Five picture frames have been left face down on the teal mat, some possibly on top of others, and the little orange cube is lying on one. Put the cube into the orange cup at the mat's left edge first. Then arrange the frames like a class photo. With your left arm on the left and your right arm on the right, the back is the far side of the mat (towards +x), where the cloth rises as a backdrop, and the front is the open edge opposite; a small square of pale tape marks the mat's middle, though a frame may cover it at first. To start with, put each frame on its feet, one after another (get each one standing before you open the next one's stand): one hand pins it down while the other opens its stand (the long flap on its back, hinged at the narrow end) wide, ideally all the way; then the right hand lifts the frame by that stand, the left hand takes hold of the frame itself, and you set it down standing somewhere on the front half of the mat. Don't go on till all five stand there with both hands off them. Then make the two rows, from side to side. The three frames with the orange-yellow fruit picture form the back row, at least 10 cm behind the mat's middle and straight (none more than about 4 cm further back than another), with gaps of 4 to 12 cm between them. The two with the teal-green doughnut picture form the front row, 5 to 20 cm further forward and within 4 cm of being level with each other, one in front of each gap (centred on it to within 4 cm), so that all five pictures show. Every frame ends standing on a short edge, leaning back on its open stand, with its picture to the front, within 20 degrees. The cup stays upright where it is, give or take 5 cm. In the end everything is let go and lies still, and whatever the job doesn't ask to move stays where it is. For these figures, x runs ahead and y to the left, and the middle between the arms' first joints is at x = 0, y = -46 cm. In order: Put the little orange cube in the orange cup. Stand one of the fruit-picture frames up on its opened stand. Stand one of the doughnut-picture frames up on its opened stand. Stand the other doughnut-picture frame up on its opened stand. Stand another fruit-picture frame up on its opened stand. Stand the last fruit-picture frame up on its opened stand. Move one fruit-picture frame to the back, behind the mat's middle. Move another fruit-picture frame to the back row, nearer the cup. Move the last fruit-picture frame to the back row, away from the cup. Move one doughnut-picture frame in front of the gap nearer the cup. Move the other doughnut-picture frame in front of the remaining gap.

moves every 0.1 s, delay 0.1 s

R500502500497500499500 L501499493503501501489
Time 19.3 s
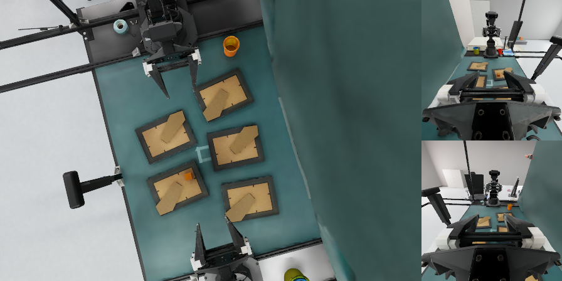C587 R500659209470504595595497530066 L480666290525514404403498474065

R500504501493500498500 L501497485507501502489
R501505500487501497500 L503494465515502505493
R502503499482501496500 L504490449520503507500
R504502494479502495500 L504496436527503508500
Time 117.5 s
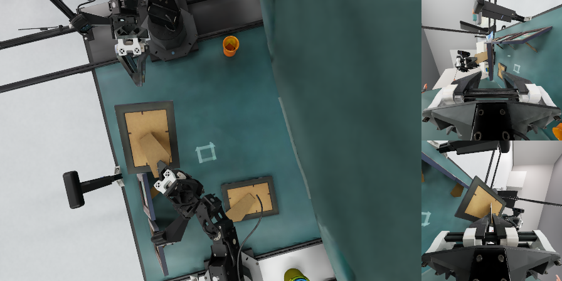C587 R468651244432543559465410526002 L456649292505542409486590541053

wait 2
L501501491500498501500
L502502482501497502500
L503507468501497503500
L505509458500497503500
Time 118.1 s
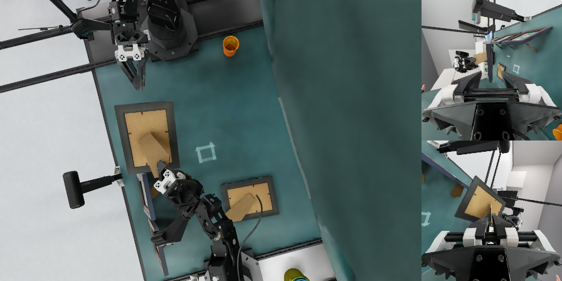C587 R468651244432543559465410526003 L456651289506544410485589543053

L504508461499498502500
L502505469
L501498483
L501495492
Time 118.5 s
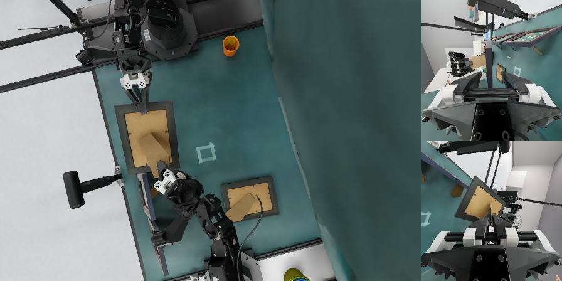C587 R468651244432543559465410526003 L457656277507546411484588544053

L502492496497499502500
L501492498
L501492498498499502460
L501493499498499501460
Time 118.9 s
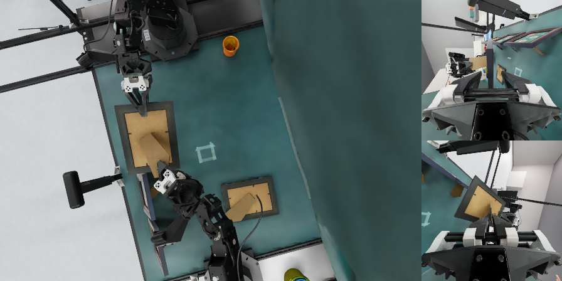C587 R468651244432543559465410526003 L457656276507545411483589543046

L501494499499500501461
L501496499499500501480
L501496499499500500488
L501498500499500500488
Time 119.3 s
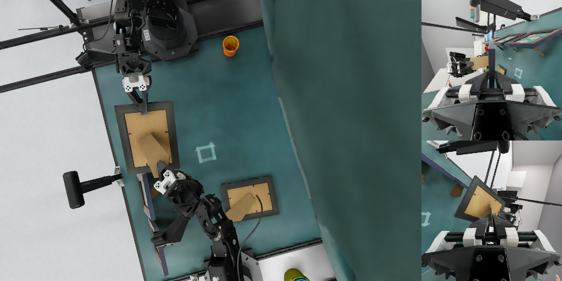C587 R468650244432543559465410526003 L457655276506544411482589543013

L501498500499500500488
L500498500
L501497500
hold
hold
hold
L501498500
hold
L501498500
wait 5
R501501500499500500539
R501501500499500500539
R504499498500500500529
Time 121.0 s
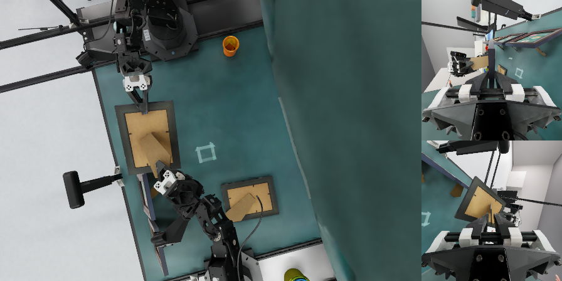C587 R468650244432543559465410526021 L458655276507543410482589542013

R506496496500500500509 L496502500
R519491485499501500500 L496502500
R531485475499501499500 L496502500
R536501474495502495526 L494500501502500502490
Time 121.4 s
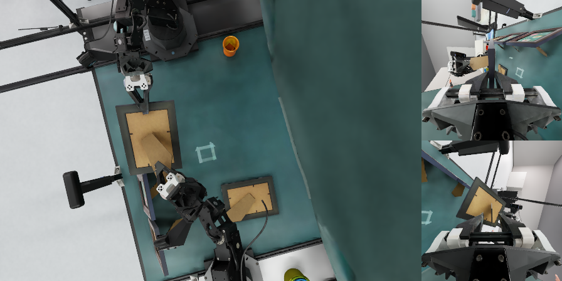C587 R471649242432544559465410526040 L458654276507543410482589542013

R535520477492503492526 L493499502503499505490
R529537483490503489515 L484494509506496512490
R524543486490503488500 L477491516509493519490
R522545487489503488500 L468485529513489526490
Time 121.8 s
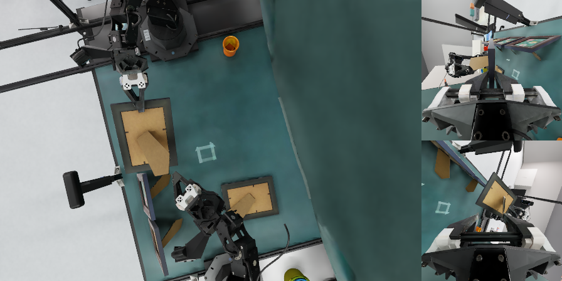C587 R482654235439555557457416534065 L455653277505548412472585544013

R522545487489503488500 L466480539516486529490
R524544486489504488500 L469480548519484529490
R525544485489504488500 L475483552521483528490
R526543483489503487500 L481494551524481524490
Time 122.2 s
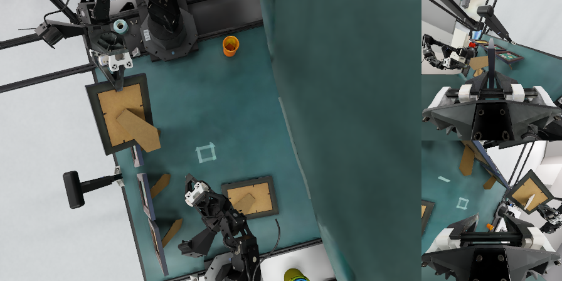C587 R490669231450570551447428545065 L442646291499564423436558550013

R527542482489503487500 L484504549526480521490
R528541480489503487500 L483521538529479517490
R529541479489503487500 L482533529531479515490
R529540477489503486500 L482548514532479514490
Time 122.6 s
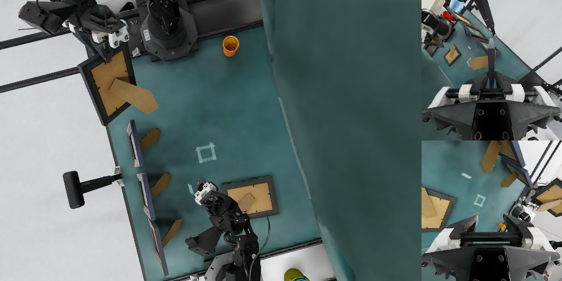C587 R499682226463582544439443555065 L435648306494583445412521542013

R529538476489503486500 L483557502532478514490
R530536475489502486500 L489566489530476515490
R531535474489502486500 L493571484529475517490
R532535472489502486500 L499567482525473518490
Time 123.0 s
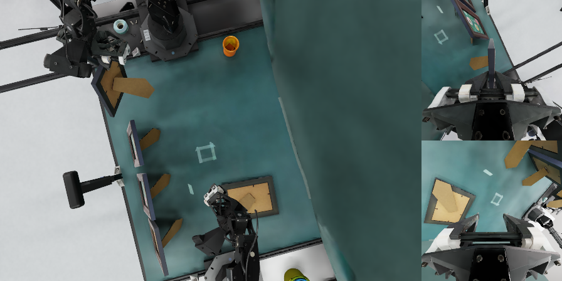C587 R508694220479591535433460562065 L429666306486596474402491519013

R532534471489501485500 L503560483522473518490
R533532469488501485500 L503549488517478515490
R533530468488500485500 L504540493513483512490
R532527469489500485500 L502533499509490507490
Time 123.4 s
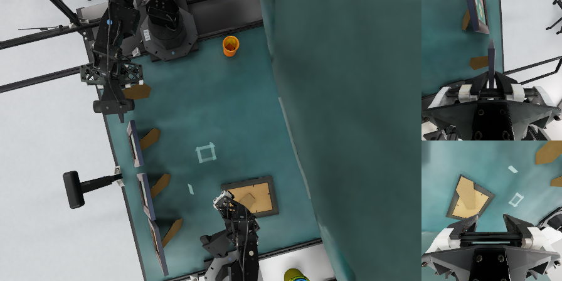C587 R519704211495597525429479567065 L430683298472595488406470486013

R530525470490500486500 L502531503506494504490
R523519476492500490500 L501528506504498502490
R517514481494500493500 L502525507504500501490
R510509488496500496500 L502518507504500500490
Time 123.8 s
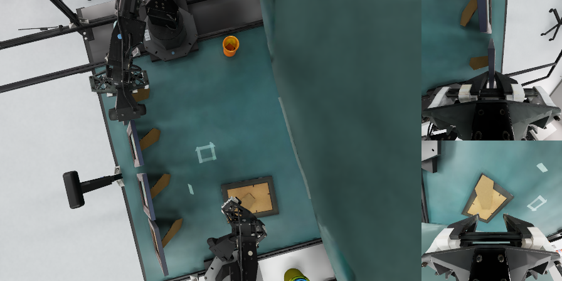C587 R527711204509598517428495569065 L430691297468594489409466478013

R505507491496500498500 L502512507503500500490
R503505493497499499500 L502509508503500500490
R502505493 L501507508503501500490
R502505494 L501507507503501500490
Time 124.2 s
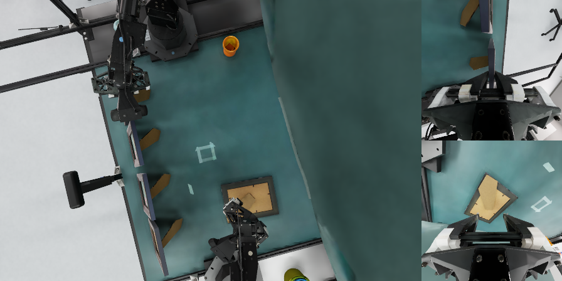C587 R529711203511598516428497569065 L430693297468594489409466477013

R502505494 L501507507503501500490
R502504495 L502506507503501500490
R501503496 L501504505
R501502498 L501504505
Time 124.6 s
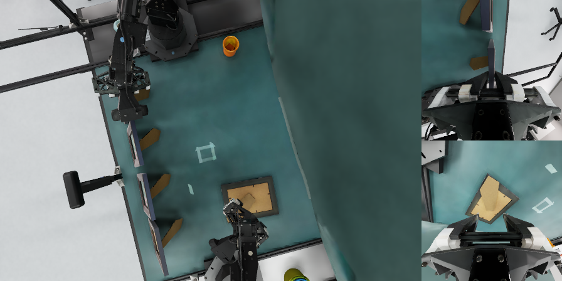C587 R529712202511598514428498569065 L430694297467594490409465477013

L501504505
L501504504
L501503503
L501503503
L501503503
L501503503
L501503503
L501503502
L501503502
L501503502
L501503502
L501503502
L501502502501500499540
L501502502501500499540
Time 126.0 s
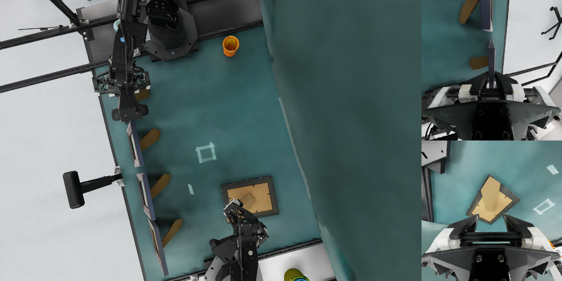C587 R529713202511598513427499569065 L430694298467594491409466477017

L502496500500500500531
L502489498499499500511
L508472498
L514455496497498500500
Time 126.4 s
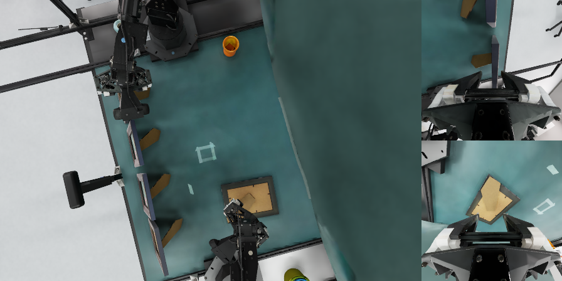C587 R529713202511598513427499569065 L431695300468595495408468477051

L528458477496491495460
L539471459495484489460
L547491444494479484470
L549504437493478481489
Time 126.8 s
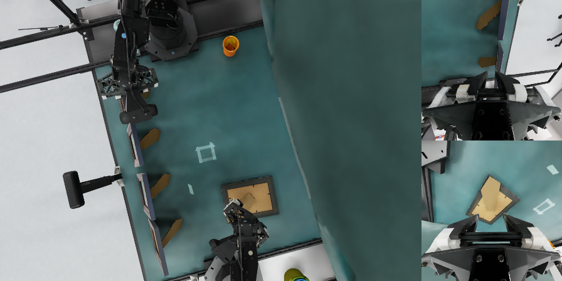C587 R529713202511598513427499569065 L441686293478597491409476466015

L552510434491479480500
L553510433490480481500
L555510434488481481500
L556509434487482481500
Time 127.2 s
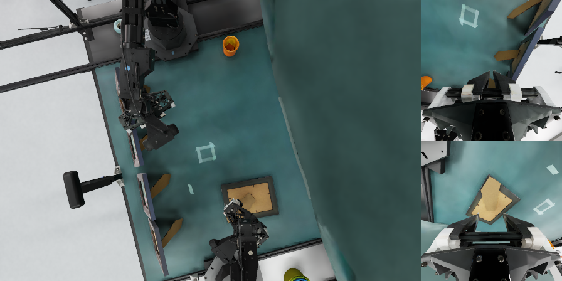C587 R529713202511598513427499569065 L459692273504598483417494445007

L556509435486485481500
L557509435486486482500
L557510436485488482500
L557510436484490483500
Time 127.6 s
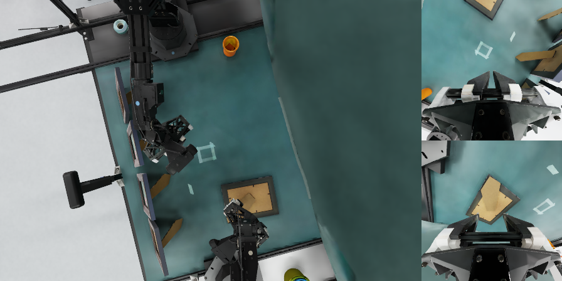C587 R529713202511598513427499569065 L478700253530592476429505430007

L555512437483492484500
L554514437483494484500
L549516441483497486500
L545516445484499488500
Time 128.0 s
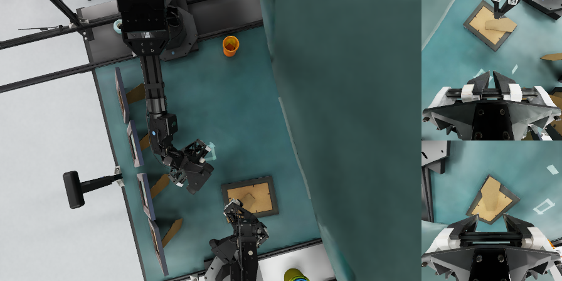C587 R529713202511598513427499569065 L496711234549581467438506422007

L533509457486500491500
L524500468489501493500
L512490479492501496500
L506484485494501498500
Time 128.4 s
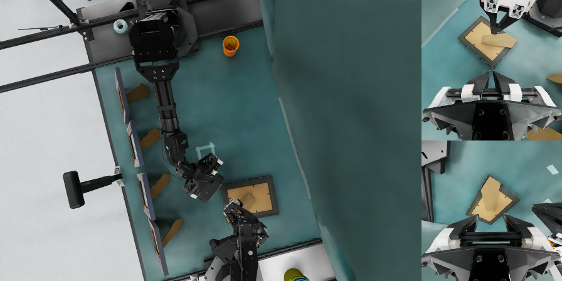C587 R529713202511598513427499569065 L507720224556573460439504421007

L503480489494501499500
L502480490495500499500
L503480491495500499500
L504480492495500499500
